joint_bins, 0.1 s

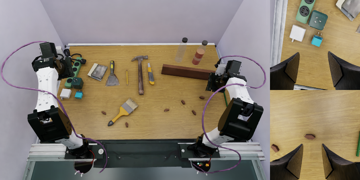R joints -21 89 62 -35 -12 -10, 330 -405 94, 51 2 -86, -12 -99 -10, 36. L joints 15 88 86 -54 0 0, 352 403 202, 54 15 -83, 27 -96 0, 57. Camera -163 35 942, 50 0 -87, -1 -100 0

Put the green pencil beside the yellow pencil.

110 131 126 134 119 115 111 128 126 128 128 128 128 174
